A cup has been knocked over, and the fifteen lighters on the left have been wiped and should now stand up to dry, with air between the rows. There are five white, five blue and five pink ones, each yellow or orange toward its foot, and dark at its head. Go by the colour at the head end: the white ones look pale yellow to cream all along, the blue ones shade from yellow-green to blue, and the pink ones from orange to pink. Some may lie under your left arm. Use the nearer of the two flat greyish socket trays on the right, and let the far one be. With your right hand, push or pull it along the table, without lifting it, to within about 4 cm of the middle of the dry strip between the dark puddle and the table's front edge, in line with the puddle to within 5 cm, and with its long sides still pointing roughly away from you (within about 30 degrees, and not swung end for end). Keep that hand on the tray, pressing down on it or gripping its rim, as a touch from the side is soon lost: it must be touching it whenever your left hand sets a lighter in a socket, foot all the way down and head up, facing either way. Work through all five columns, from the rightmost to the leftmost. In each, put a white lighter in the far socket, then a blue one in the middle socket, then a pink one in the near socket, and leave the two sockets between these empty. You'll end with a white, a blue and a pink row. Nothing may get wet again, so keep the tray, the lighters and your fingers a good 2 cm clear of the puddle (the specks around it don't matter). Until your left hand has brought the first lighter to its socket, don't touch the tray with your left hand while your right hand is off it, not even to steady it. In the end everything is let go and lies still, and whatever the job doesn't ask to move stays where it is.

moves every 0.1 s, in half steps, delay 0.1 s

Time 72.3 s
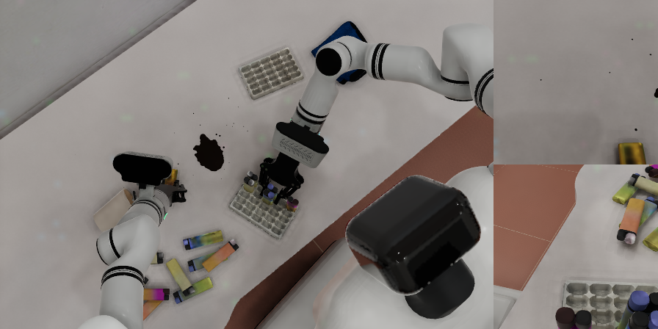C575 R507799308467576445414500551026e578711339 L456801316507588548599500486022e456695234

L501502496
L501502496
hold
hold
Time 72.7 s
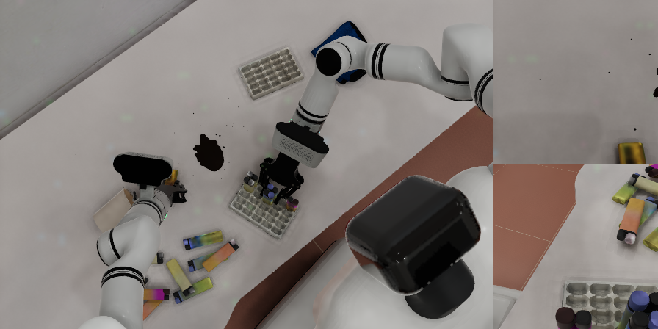C575 R507799308467576445414500551026e578711339 L456801315507588548599500486022e455694233

hold
L504484495
L508464493
L518442496503488492490
L531432496506476485490
L538444489507462470490
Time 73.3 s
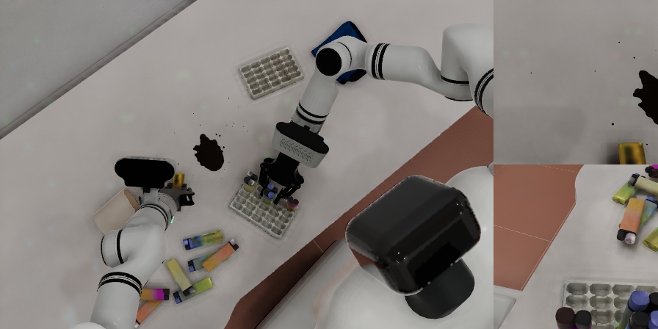C575 R507799308467576445414500551026e578711339 L461796312508588546600495492022e451689231

L540454487507446458490
L540470480503438450490
L543474482504442448490
L545478484502440444490
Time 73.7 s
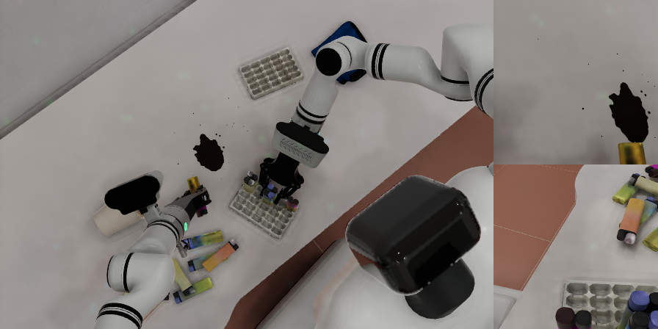C575 R507799308467576445414500551026e578711339 L472787308517583554586461532022e449688219

L549482482499440442490
L552484484497444440490
L554486485496444439490
L554486488492444437490
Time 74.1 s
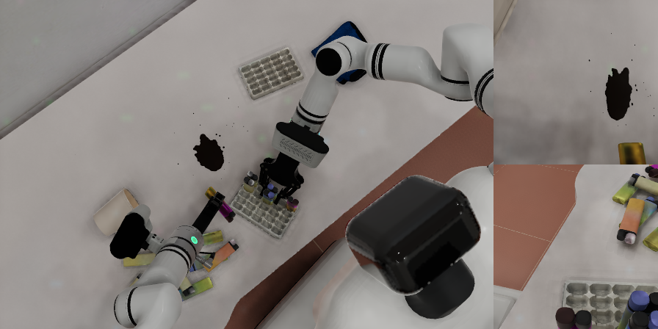C575 R507799308467576445414500551026e578711339 L483784302526575561541434563022e453694206

L554488488491448436490e543538450
L554490491489448434490e548540456
L557496488486448432490
L550498490486452432490
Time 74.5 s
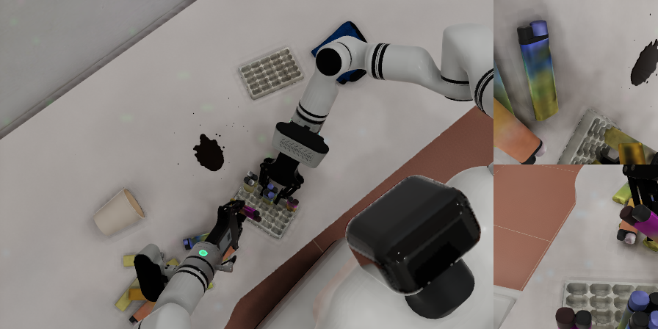C575 R507799308467576445414500551026e578711339 L495783299536566566481436574022e461701197

L546500492483454432490
L548504496480456430490e538528489
L544504501480460433490
L540510503483466442490
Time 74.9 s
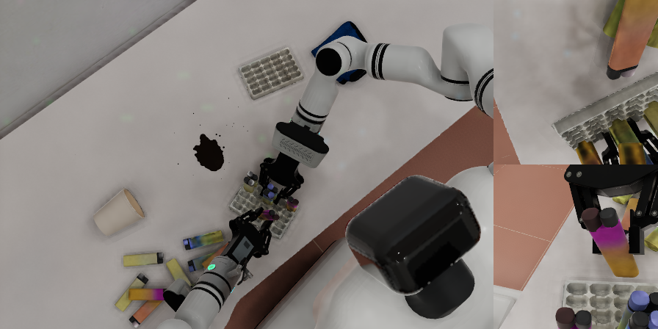C575 R507799308467576445414500551026e578711339 L505784296545555570433469567022e471707193

L540512507486472452490
L532518517490482467490
L526524522495490484490
L513512520499494494490
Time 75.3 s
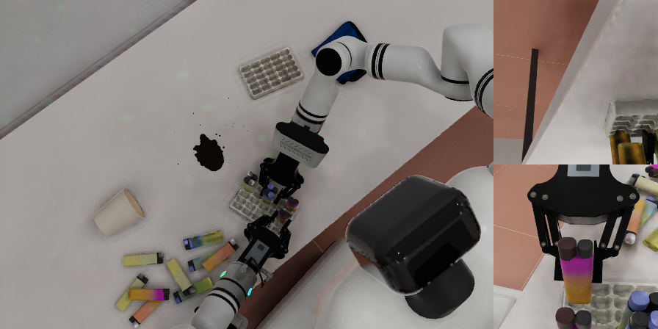C575 R507799308467576445414500551026e578711339 L513787295549549572418498557022e477712194

L502500514
L492500507
L491500506
L492498507
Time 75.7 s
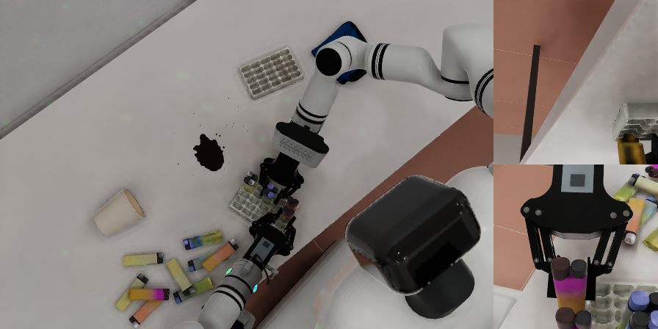C575 R507799308467576445414500551026e578711339 L515789297549548573417501556022e479714196

L492498507
L494498505
L496498505
hold
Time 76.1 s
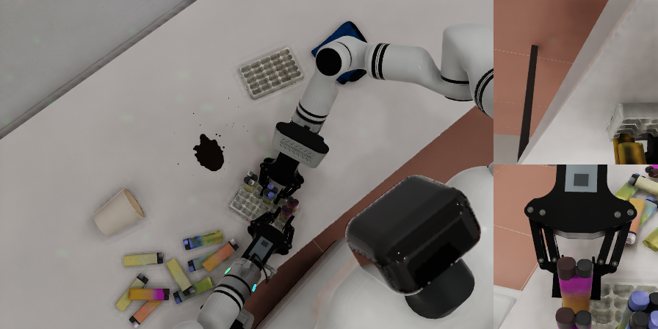C575 R507799308467576445414500551026e578711339 L514789298548548573416500555022e479714196

hold
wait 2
R500502500 L503502502503506500490
R502504501 L506506505503510500490
L506508505502506501490
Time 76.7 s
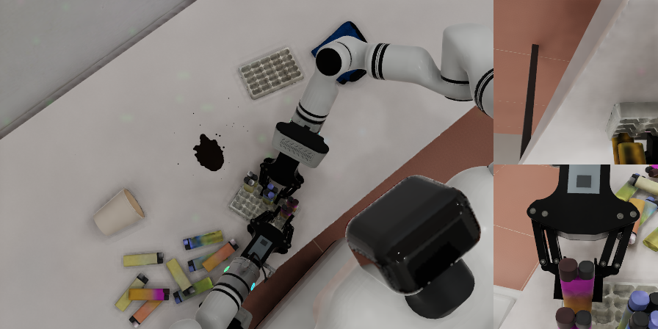C575 R507799308467576445414500551026e578711339 L514789298549548573417499556022e479714197

L505506506
L503508502
L502508501
L503508500
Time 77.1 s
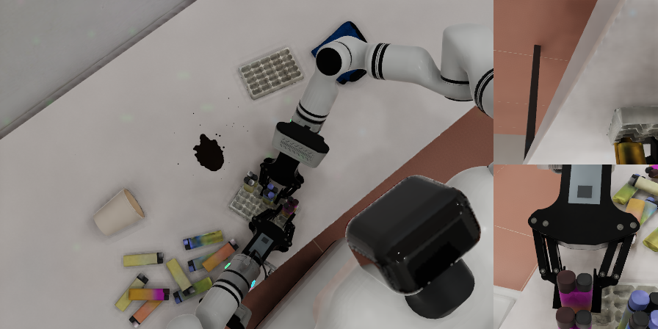C575 R507799308467576444414500551026e578711339 L515791299551547572419498558022e480716199

L501506498
L500506500
L500508500
L500510500
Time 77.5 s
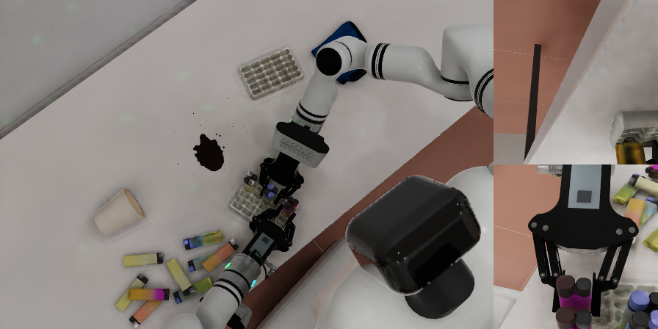C575 R507799308467576444414500551026e578711339 L516792299551547572419499558022e481716200

L498512499
L498514499
L498512499
R500502500 L500506500
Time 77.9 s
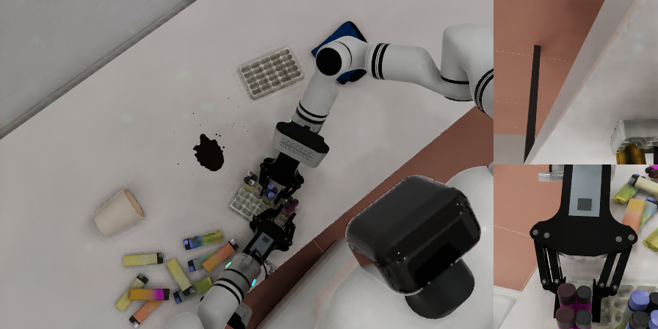C575 R507799308467576444414500551026e578711339 L516794300551547572419499558022e481717202

L500500500
hold
hold
hold
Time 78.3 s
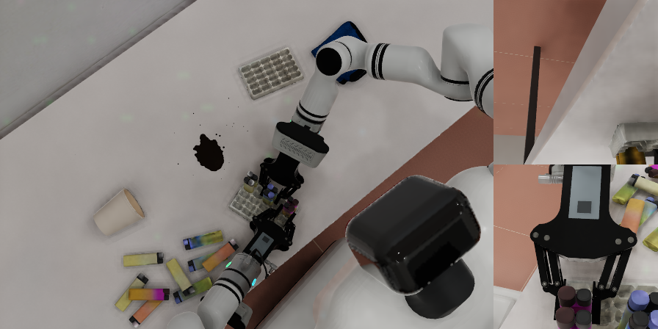C575 R507799308467576444414500551026e578711339 L516794300551547572419499558022e481717202

hold
L498500499500500500514
L498500499500500500510
L498500499500500500507
hold
L484484481
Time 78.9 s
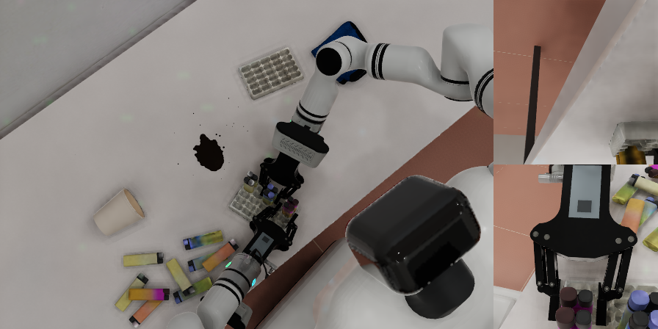C575 R507799308467576444414500551026e578711339 L516794300551547572419499558031e481716201

L470470463
L447470438495508514500
L434470425491514526500
L420478423492530547500
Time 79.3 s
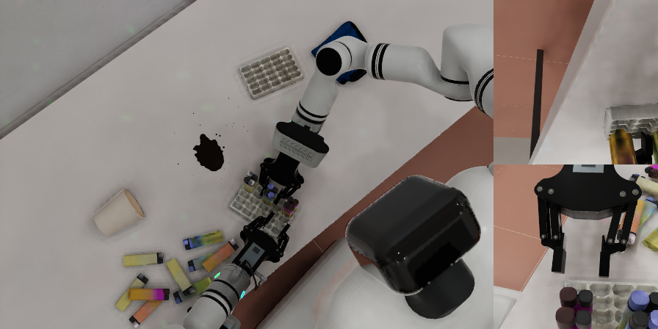C575 R507799308467576444414500551026e578711339 L509787292551550570421496561031e474709195

L422486424490546560500
L421488436492554564500e382372534
R500500500 L420490443495558564500e400372553
L418488453498558559506
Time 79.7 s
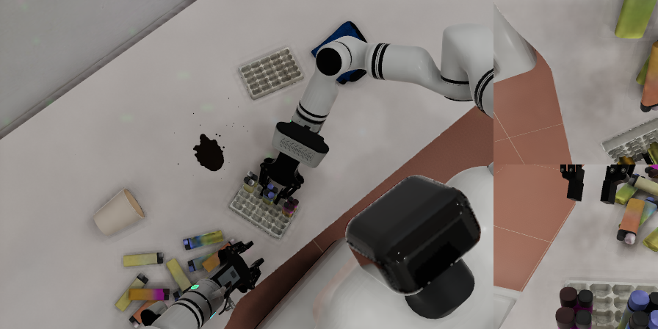C575 R507799308467576445414500551026e578711339 L497784277547573549452475584031e454689194

L425490456501564556506
L435494456499564552500
L440496460498566549500
L445498466498568549500
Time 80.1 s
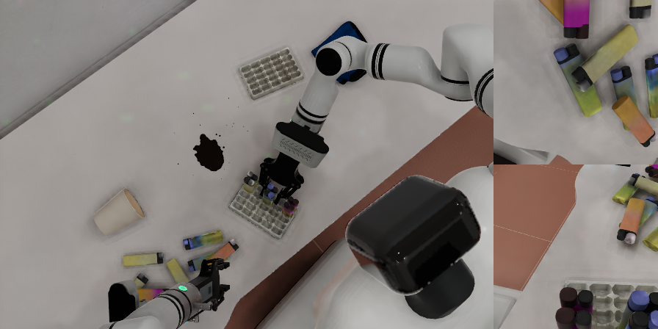C575 R507799308467576445414500551026e578711339 L485783267535588531499467594036e445672203

L450500467498566546500e496488515
L458500473498566546500e500512503
L465510464493560542500
L475510476494554535500
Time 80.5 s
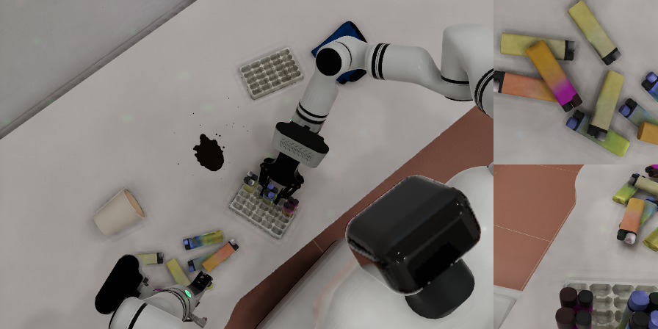C575 R507799308467576445414500551026e578711339 L474782260514598517553478582036e443668208

L478510486494546531500e507542508
L487514490496532522500e510552493
L495524484495520514500
L499514492498510506500
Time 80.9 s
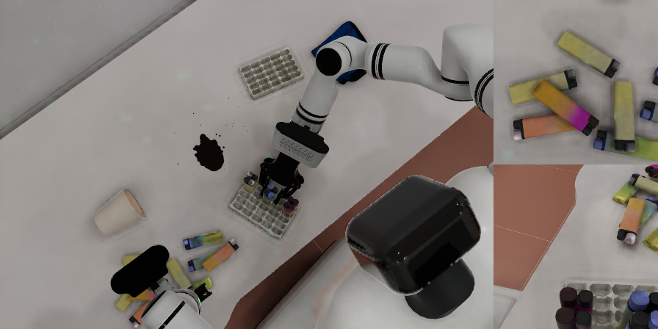C575 R507799308467576445414500551026e578711339 L469785256495599511581498558036e444675210

L503504500e504514495
hold
L504502498
hold
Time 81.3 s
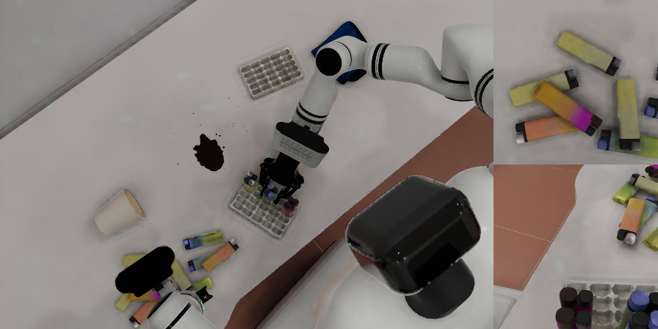C575 R507799308467576445414500551026e578711339 L469786255493599510583500556036e445678210

hold
L496514519508500506500
L487524538516500512500
L487536538522500514500
L486544535525500516500e551584438
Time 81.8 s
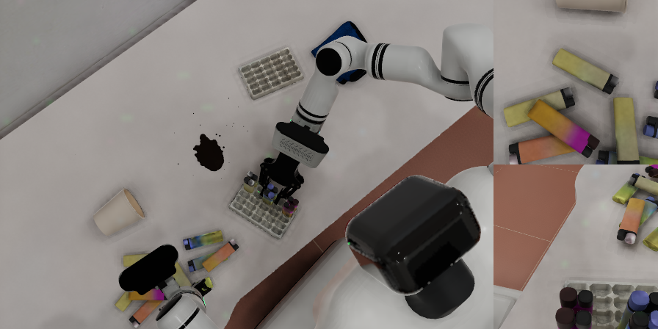C575 R507799308467576445414500551026e578711339 L466789261487597519583500556036e447683208

L496544522514500508500e548572453
L505542506
L501528508
L498518506
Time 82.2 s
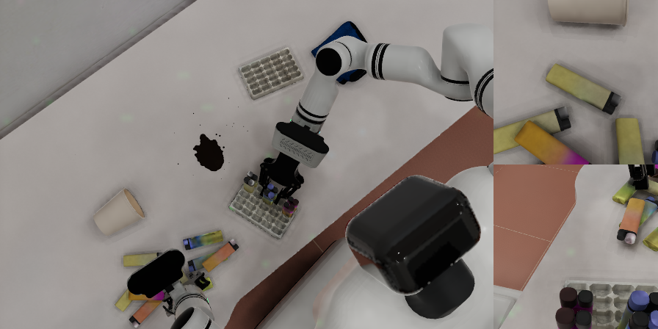C575 R507799308467576445414500551026e578711339 L465797265482595527583500556036e454694202

L499510502500500500464e516518489
L500504500500500500464e515518486
L504506495498498499478
L502504494498498499480
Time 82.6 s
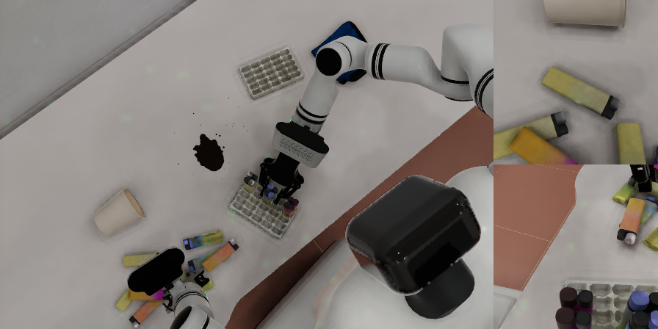C575 R507799308467576445414500551026e578711339 L464799266482594528583500555022e456696201

L502504494498500499480
L502504494498500499480
L502504494
L502504494
L502504494
L502504494
L502504494
L502504494
L502504494
L502504494
L502504494
L502484497
L504466501
L507444520508488493490
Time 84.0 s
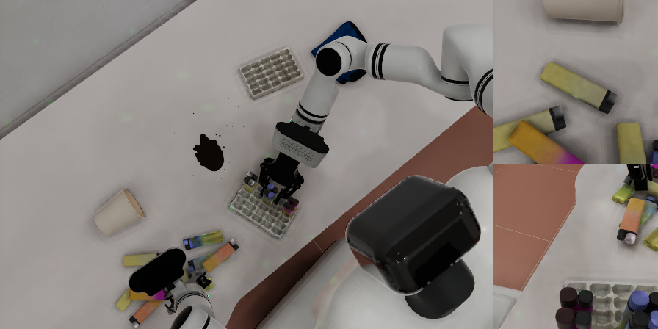C575 R507799308467576445414500551026e578711339 L466797266483595527583499556022e456696200

L513436532515476486490e503494480
L518450533520462473490e517502458
L524466528524448461490
L524476528525444454490
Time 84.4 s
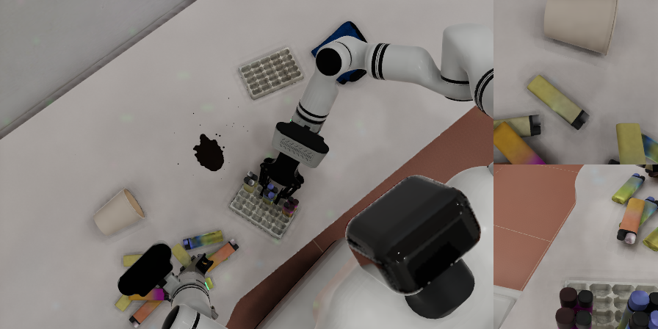C575 R507799308467576445414500551026e578711339 L469785273491593536567479571022e457695195

L527480530524446451490
L522484531520446450490
L526486535518446446490
L527486540516448442490
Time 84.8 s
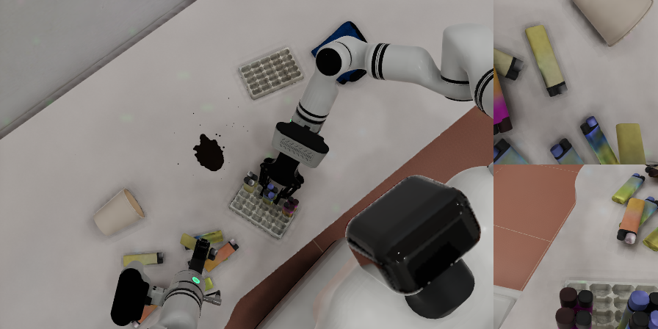C575 R507799308467576445414500551026e578711339 L475781281506586551521449583022e462696187

L530488543514450438490e527524490
L526490545510452437490e524528501
L535494544508454433490
L531496546506458432490
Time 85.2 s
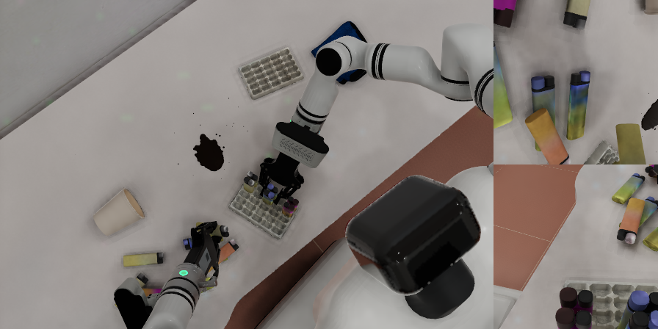C575 R507799308467576445414500551026e578711339 L482779289523574563466446577021e467700186

L528498546503460430490
L528500546500464430490
L534502545499468432490
L535508546497476440490
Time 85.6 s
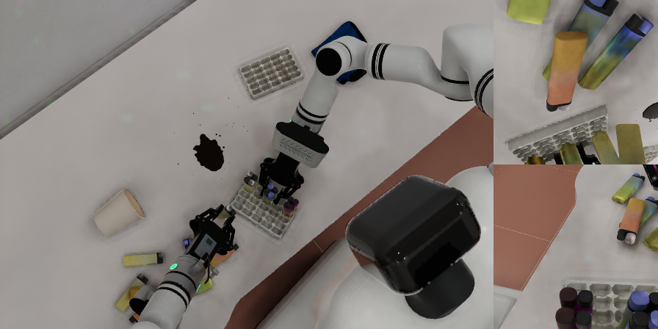C575 R507799308467576445414500551026e578711339 L486780297537559572424474560021e471707191

L535512546497482450490
L530516543500490470490
L526520535501498486490
L514510521
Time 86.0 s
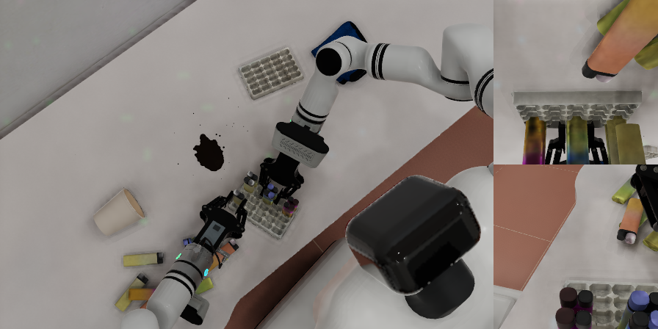C575 R507799308467576445414500551026e578711339 L492784305544549576414499551021e475714201

L507498510
L500498503
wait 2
R500502500 L501502506502498504490
L504508508504498505490
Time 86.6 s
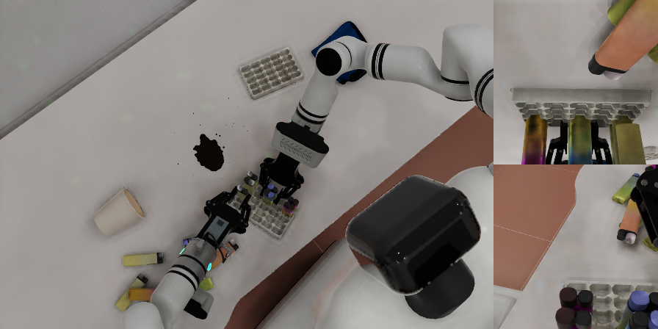C575 R507799308467576445414500551026e578711339 L493785307544548576414500551021e476715204

L506510505
L504510505
L502506504
L503504502
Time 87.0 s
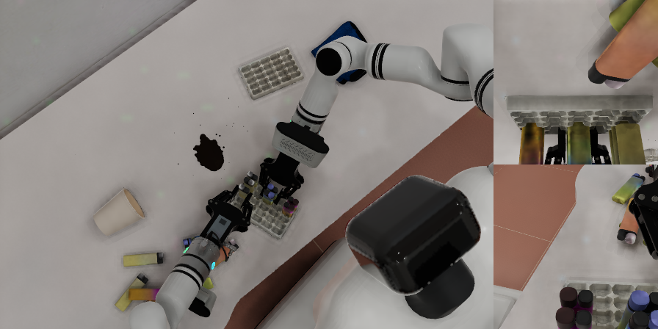C575 R507799308467576445414500551026e578711339 L494787308543547577413498550021e478716205

L502504501
L502504501
L499506502
L499506502
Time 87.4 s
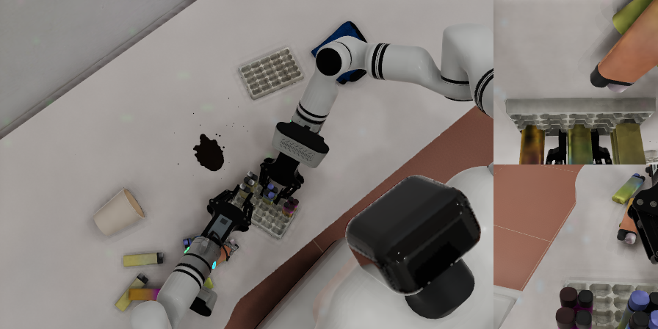C575 R507799308467576445414500551026e578711339 L495787308543547577413498550021e479717206

L499508502
L499510502
L500510503
L500508503
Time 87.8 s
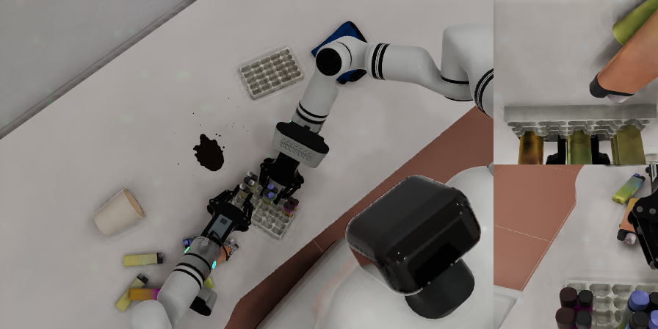C575 R507799308467576445414500551026e578711339 L494789309543547577414498550021e479717207

L500500503
hold
hold
Le491496496
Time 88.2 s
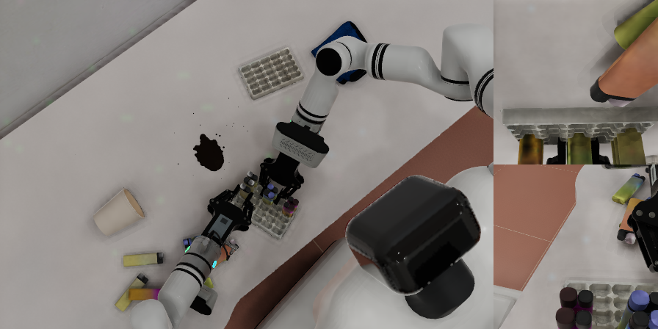C575 R507799308467576445414500551026e578711339 L495790309543547577414498550021e479717208

Le491496496
hold
hold
hold
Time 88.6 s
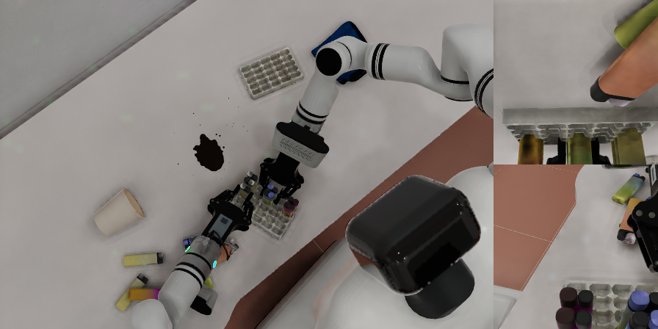C575 R507799308467576445414500551026e578711339 L495790309543547577414498550021e478717208

hold
L499498502500498500514
R500502500 L500498500500500500510
L498500499500500500508
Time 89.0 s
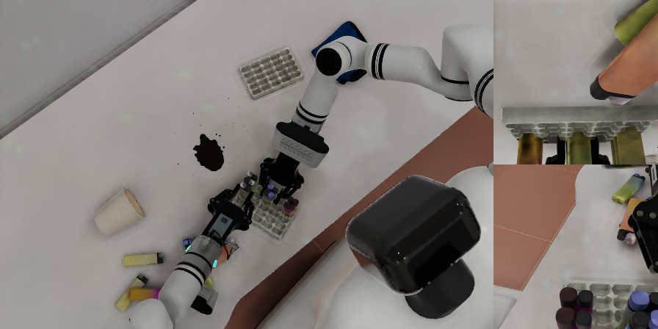C575 R507799308467576445414500551026e578711339 L495789309543547577413498550026e478717207

L498502496
L487486478
L476472459
L458474439504512521500
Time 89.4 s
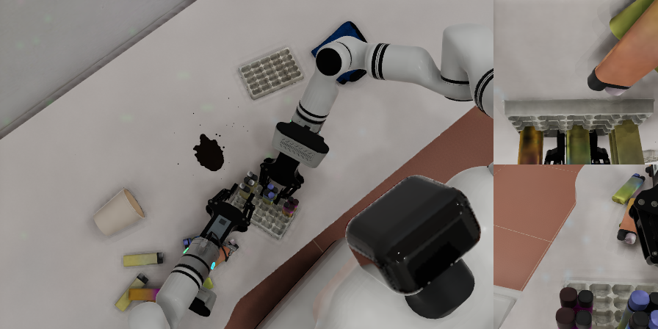C575 R507799308467576445414500551026e578711339 L493787307543547577413498550030e477715205

L451478428508524539500
L452486434510534553500
L459492442513542562500e460456463
L463494452513546562500e462458474
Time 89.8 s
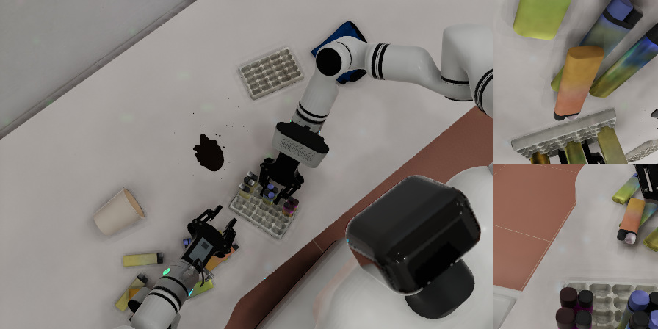C575 R507799308467576445414500551026e578711339 L486783296543553573426474562030e473710195

R500500500 L461498458513546560500
L468498463516550559500
L472498461515552556500
L470498463514554555500
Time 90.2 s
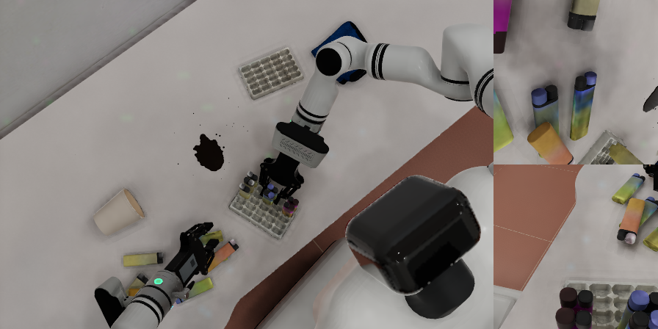C575 R507799308467576445414500551026e578711339 L479782287541564565473441576030e466703191

L470500463512556554500e468464496
L469500464512558551506e467462500
L466500465511558548506
L469502464511560548500
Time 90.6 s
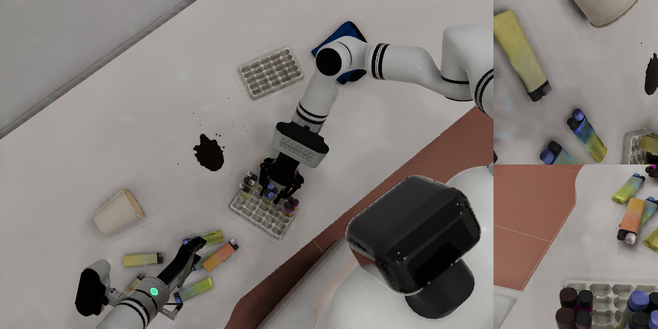C575 R507799308467576445414500551026e578711339 L472782279539575554537434565034e460696190

L472504464511562546500
L471504466510564543500
L471504468509566542500
L473504470508568539500e475472516
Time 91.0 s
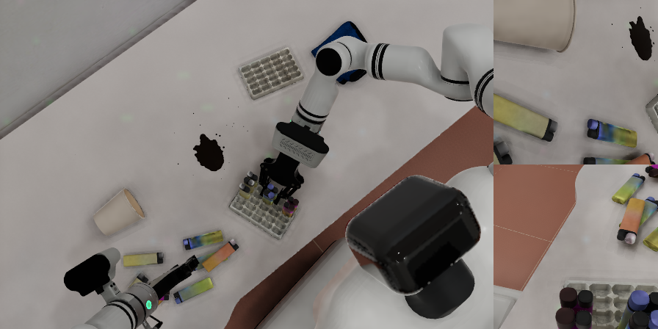C575 R507799308467576445414500551026e578711339 L467783272535583543581450530036e457692191

L476504469508568536500e475470516
L470504473506568535500
L473506472508570533500
L478506476506572529500
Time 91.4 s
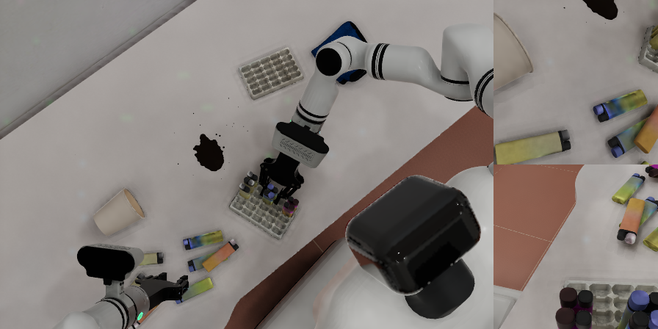C575 R507799308467576445414500551026e578711339 L461784266531590532594474479036e452687195

L479508474504572528500
L480508480504570525500
L481510478503570522500
L483510482502560517500
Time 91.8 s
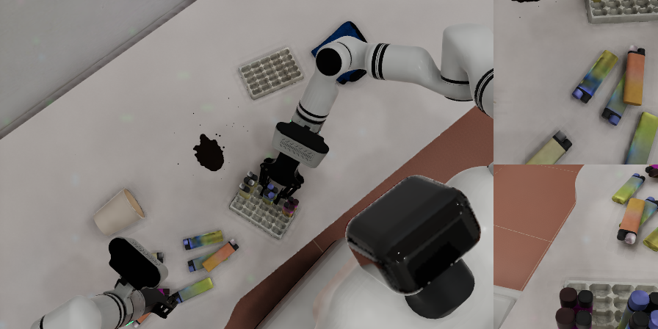C575 R507799308467576445414500551026e578711339 L457786260527594519572494431036e450685199

L485512484500548513500
L491516488501538508500
L493518492501526506500e494498518
L498512496499512502500e496496512
